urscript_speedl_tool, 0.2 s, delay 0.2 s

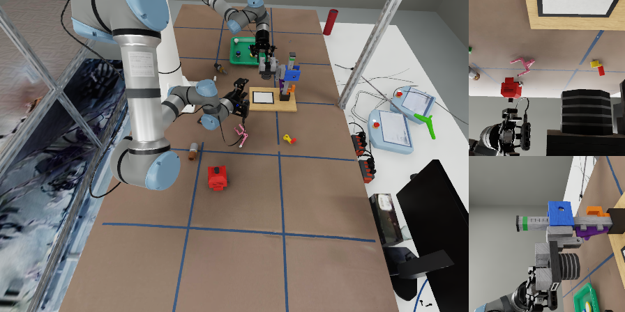R 66 769 936, 52 10 85, -3 100 -9, 72. L 158 760 1140, -4 27 -96, 100 1 -4, 43. Camera 1005, 1 82 57, 100 -1 0

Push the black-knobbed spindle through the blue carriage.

speedl(in_tool([0.000, 0.000, 0.000, 0.00, 0.00, 0.00]), a=5) # right
rq_move(44) # right
speedl(in_tool([-0.001, 0.000, -0.038, -0.01, -0.03, 0.04]), a=5) # left
rq_move(129) # left
